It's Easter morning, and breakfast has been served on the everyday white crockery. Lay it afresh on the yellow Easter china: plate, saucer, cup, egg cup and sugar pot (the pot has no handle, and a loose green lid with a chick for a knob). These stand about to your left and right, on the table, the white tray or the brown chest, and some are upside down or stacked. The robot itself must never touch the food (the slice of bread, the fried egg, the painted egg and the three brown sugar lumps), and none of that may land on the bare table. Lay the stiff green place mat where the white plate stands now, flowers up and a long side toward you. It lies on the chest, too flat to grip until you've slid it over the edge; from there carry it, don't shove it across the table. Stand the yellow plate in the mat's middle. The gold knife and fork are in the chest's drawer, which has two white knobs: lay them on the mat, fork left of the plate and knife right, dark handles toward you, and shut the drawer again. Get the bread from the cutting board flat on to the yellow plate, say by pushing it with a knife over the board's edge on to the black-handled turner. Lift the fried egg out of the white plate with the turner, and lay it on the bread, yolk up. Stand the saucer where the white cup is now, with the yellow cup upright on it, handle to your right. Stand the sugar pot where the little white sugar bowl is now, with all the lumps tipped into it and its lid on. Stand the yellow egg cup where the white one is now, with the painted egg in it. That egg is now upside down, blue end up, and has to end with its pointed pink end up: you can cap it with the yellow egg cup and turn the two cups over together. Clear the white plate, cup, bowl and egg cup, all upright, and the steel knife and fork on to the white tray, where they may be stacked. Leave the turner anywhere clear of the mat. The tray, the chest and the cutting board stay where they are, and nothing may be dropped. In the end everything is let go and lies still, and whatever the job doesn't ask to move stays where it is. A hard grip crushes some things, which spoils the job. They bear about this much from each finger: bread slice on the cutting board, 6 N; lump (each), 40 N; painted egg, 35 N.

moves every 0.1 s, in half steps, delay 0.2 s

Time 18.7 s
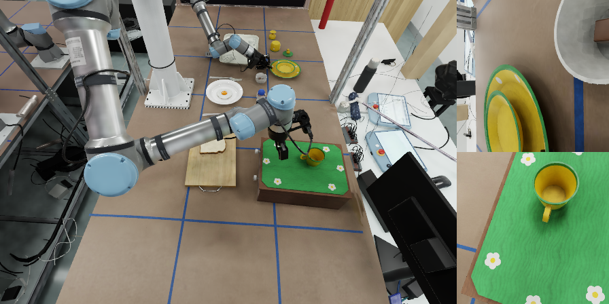C555 R547689386517598512520508402087 L572746594582557494443582504004

hold
L498500500502500500514
L496496500502500500510
L484488501502500500510
L474480502502500500510
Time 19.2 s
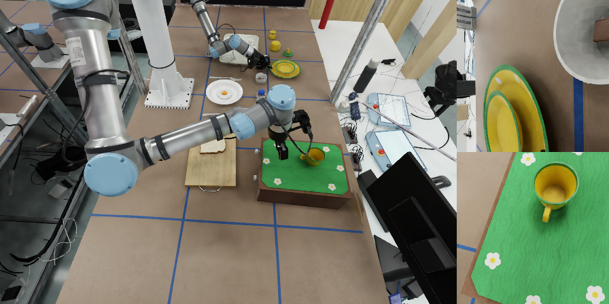C555 R547689386517598512520508402087 L572746594582557495443582504004

L458462503
L444448505
L426418502496496502500
L412392499494490506500
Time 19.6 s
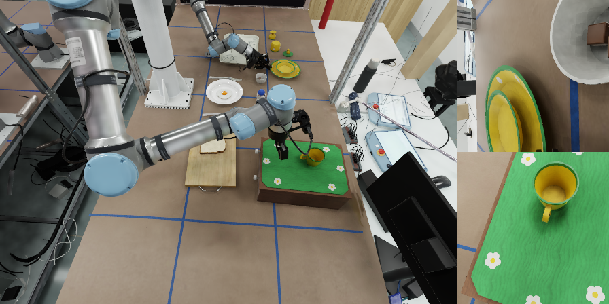C555 R547689386517598512520508402087 L568743594582558495443582504014

L381406487481466521500
L352426475472442534500
L330456464463422546511
L313476457457408555511
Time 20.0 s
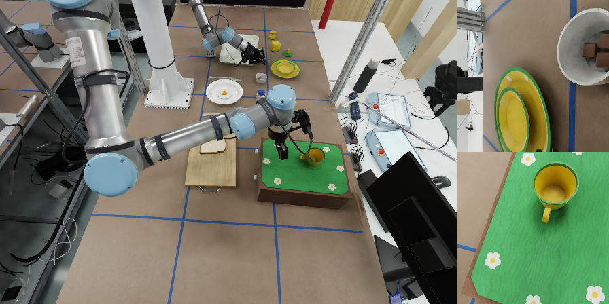C555 R547689386517598512520508402087 L556733593579561499439579496014

L305490454453400559519
L301494450452396561519
L299498450452394561510
L299498448452394561509
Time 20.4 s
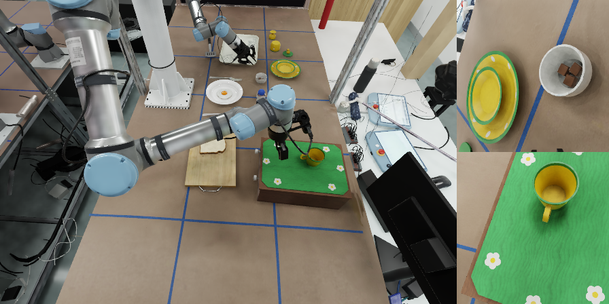C555 R547689386517598512520508402087 L534731588560579512431559458025

L298498446452394561500
L298498444452394561500
L312498445455400559500
L324498446457408555500
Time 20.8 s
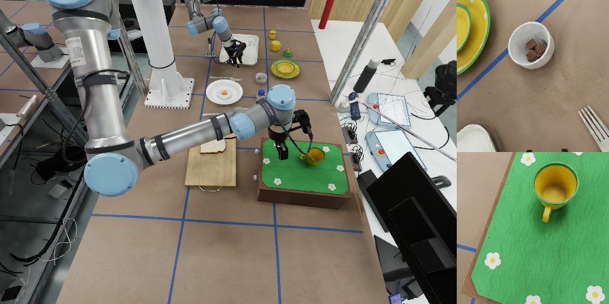C555 R547689386517598512520508402087 L510732581531594514447529420034

L359498456467426544500
L390496467474442536500
L427496478483462523500
L457496487489478515500
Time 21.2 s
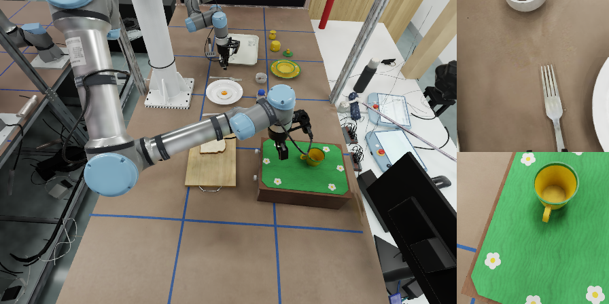C555 R547689386517598512520508402087 L491732575507600505476506403034

L476496493494488508500
L488496497496494504500
L494496498
hold
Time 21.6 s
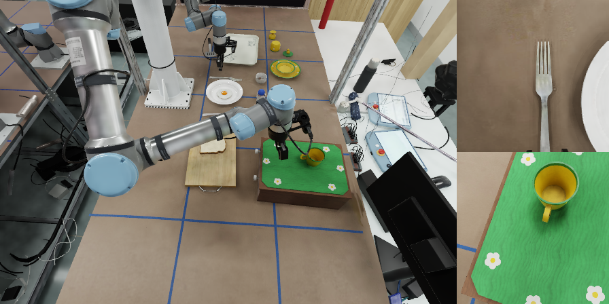C555 R547689386517598512520508402087 L485732574500600501485501401034

hold
hold
hold
hold
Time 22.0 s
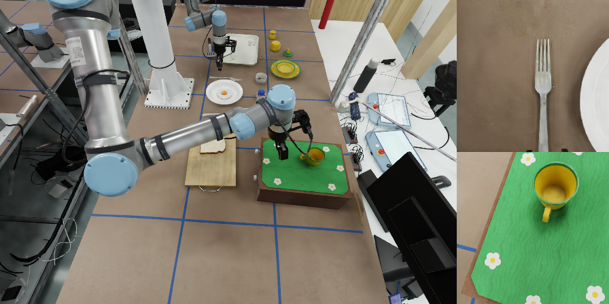C555 R547689386517598512520508402087 L485731574500600500486500401034

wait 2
L506518500
L510534499
L516560497500502500500
L520582497
L516586497
L514588497
L508578498
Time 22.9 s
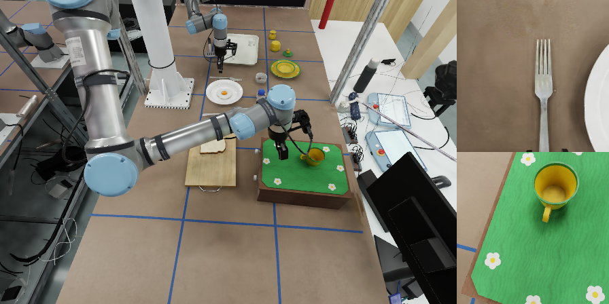C555 R547689386517598512520508402087 L487739573500600500485500401034

L502568498
L500548498
L500532498
L498518500500500500466
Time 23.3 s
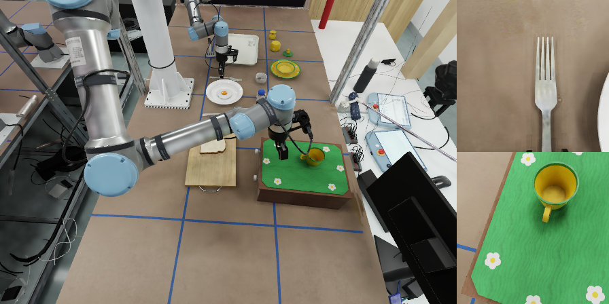C555 R547689386517598512520508402087 L488747573500600500485500401034

L498510500500500500466
L498506500500500500466
L498504500
L498504500502500500480
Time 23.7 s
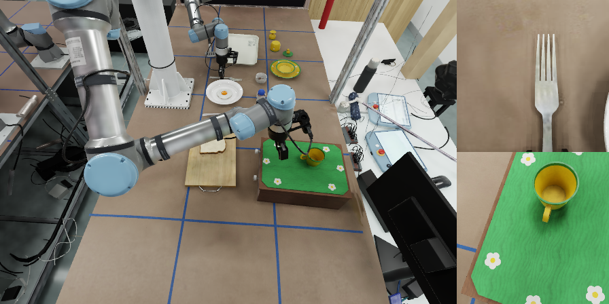C555 R547689386517598512520508402087 L488749573500600500485500401019

L498502500502500500488
L498502500502500500488
L498502502502500500488
hold
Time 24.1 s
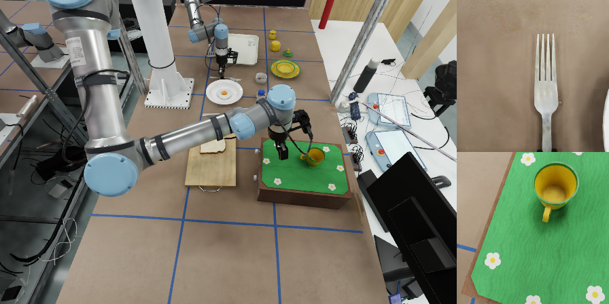C555 R547689386517598512520508402087 L488749573500600500485500401011

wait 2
L498486502
L498468502
L501426510
L505388514
L522390565
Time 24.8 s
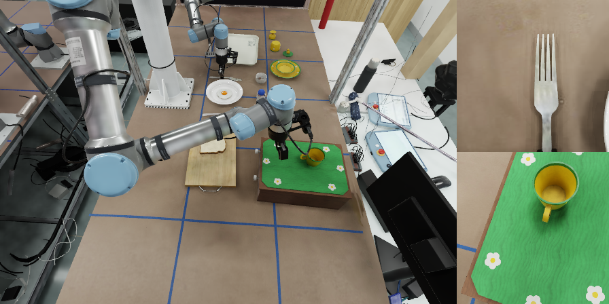C555 R547689386517598512520508402087 L487748573500600501485501401011

L535402614
L548432659498498500490
L555456689
L560472703
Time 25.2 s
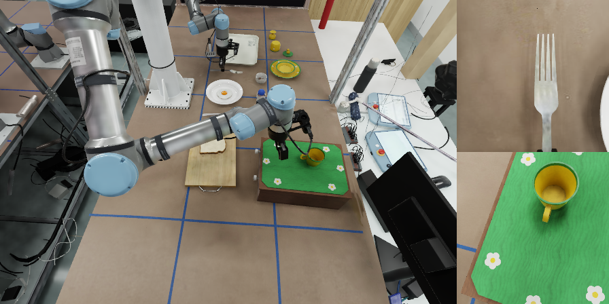C555 R547689386517598512520508402087 L490735582500600501485501401011

L563482711
L563488713500498500490
L565490714
L563492717
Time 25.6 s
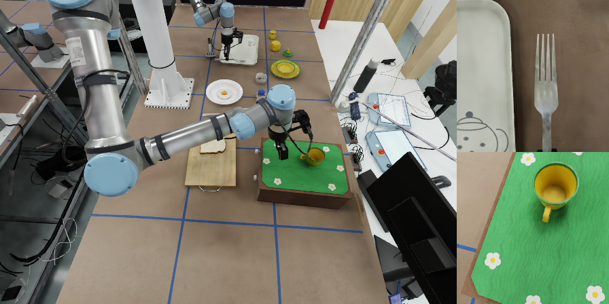C555 R547689386517598512520508402087 L498733607500600500486500401011

L563494717500496500490
L563498719
L563500719
L558524703
